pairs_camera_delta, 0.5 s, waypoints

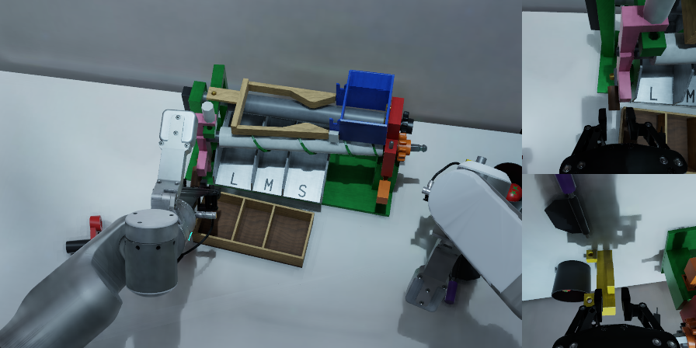R 272 39 1066, 19 2 98, -93 -33 18, 22. L -98 19 1099, 9 -27 96, 100 5 -8, 23. Camera 1043, 0 -49 -87

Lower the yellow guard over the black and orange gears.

R: position x=+7 y=+1 z=+30 rotation rx=-0.5 ry=+0.3 rz=-0.1 grip=-1 | L: position x=+0 y=+0 z=+0 grip=+1
